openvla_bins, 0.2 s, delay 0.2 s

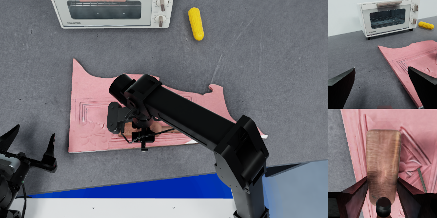R -58 57 855, -7 38 92, -2 -92 38, 45. L -329 63 746, 20 -79 58, 96 29 6, 88. Camera 850, 9 -38 -92

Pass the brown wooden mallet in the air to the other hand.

130 120 116 126 139 157 0 128 128 128 128 128 128 255
